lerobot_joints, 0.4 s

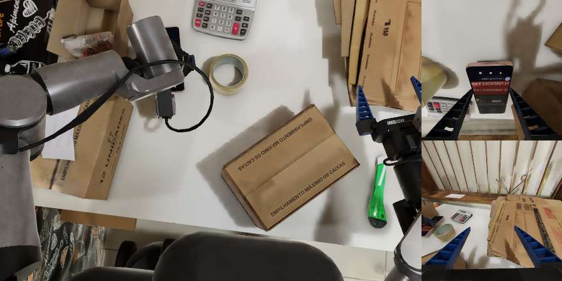R joints 7 -11 -30 -121 114 -53 43, 433 -306 222, 92 28 -28, 29 -96 -1, 101. L joints -77 37 -88 -71 -112 -57 18, 489 149 39, 24 6 -97, -20 98 1, 77. Camera 170 7 1000, 16 2 -99, 11 -99 0
{"right_j1.pos": 6.6, "right_j2.pos": -10.9, "right_j3.pos": -29.6, "right_j4.pos": -120.9, "right_j5.pos": 113.8, "right_j6.pos": -52.8, "right_j7.pos": 42.8, "right_grip.pos": 100, "left_j1.pos": -76.8, "left_j2.pos": 37.3, "left_j3.pos": -88.1, "left_j4.pos": -71.1, "left_j5.pos": -112.1, "left_j6.pos": -57.4, "left_j7.pos": 17.7, "left_grip.pos": 76}

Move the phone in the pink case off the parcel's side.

{"right_j1.pos": 6.6, "right_j2.pos": -10.9, "right_j3.pos": -29.6, "right_j4.pos": -120.9, "right_j5.pos": 113.8, "right_j6.pos": -52.8, "right_j7.pos": 42.8, "right_grip.pos": 100, "left_j1.pos": -74.5, "left_j2.pos": 34.5, "left_j3.pos": -86.9, "left_j4.pos": -66.2, "left_j5.pos": -113.0, "left_j6.pos": -56.4, "left_j7.pos": 19.4, "left_grip.pos": 95}
